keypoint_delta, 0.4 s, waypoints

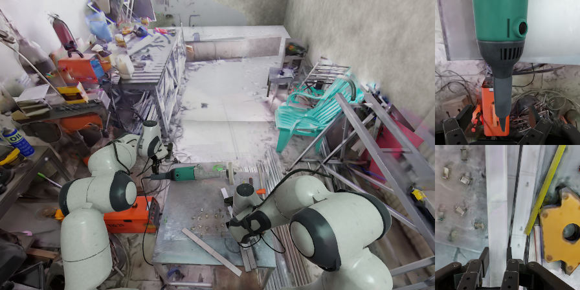R 88 1060 456, 0 100 0, 95 0 30, 27. L -370 996 797, -10 99 0, -1 0 -100, 81. Camera 1107, -1 71 70, 100 2 0

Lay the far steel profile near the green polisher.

R459488553531500501473500499 L545499412489499509524500495
